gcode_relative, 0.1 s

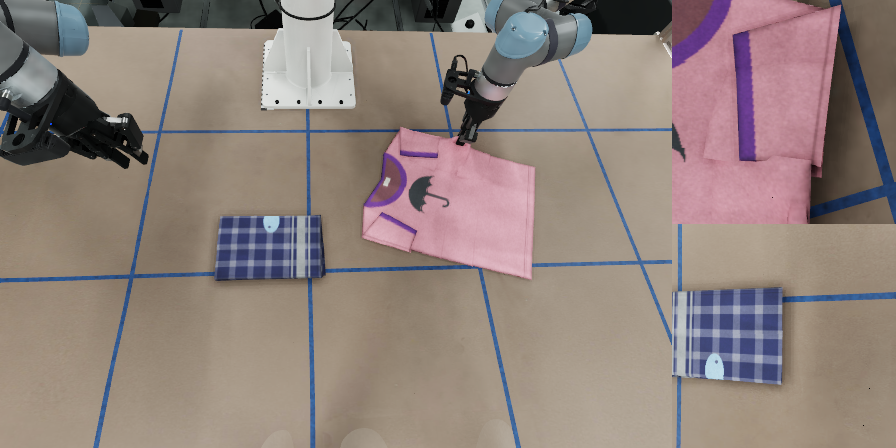R 462 -316 252, 0 30 -95, -1 -95 -30, 37. L 287 384 68, 0 0 -100, -95 32 0, 12. Camera 851 -5 809, -41 7 -91, 5 100 5

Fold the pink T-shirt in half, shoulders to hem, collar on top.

T1 G91 G1 X0.0 Y0.0 Z0.0 A0.0 B0.0 C0.0 S36.7
T2 G91 G1 X15.1 Y-4.9 Z16.1 A0.0 B0.0 C0.0 S0.1
